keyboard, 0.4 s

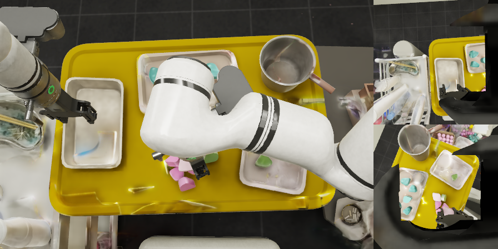R -23 630 108, 1 100 0, 42 0 -91, 37. L -251 610 189, 0 100 0, 100 0 -4, 47. Camera 700, -6 96 27, 100 6 0

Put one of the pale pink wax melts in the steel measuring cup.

R> d8 w9 x37 L> x1
